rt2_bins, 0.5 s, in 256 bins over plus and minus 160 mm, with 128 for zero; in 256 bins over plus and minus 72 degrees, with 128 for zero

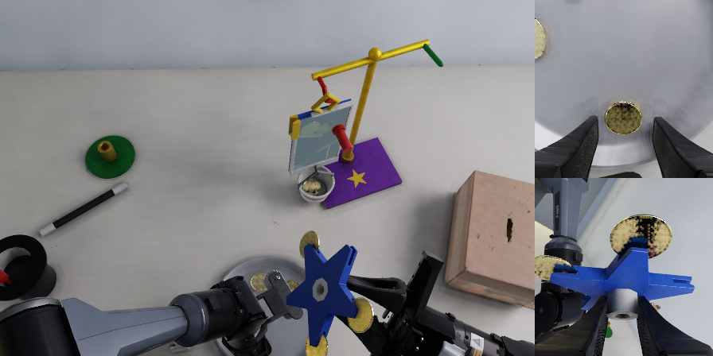R 139 -73 333, 37 91 18, 72 -40 57, 24. L 143 47 25, 0 0 -100, -86 -50 0, 45. Camera 2 -2 862, 47 2 -88, 2 -100 -1

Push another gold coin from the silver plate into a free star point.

0 128 128 128 128 128 128 225 128 128 124 128 128 128 140
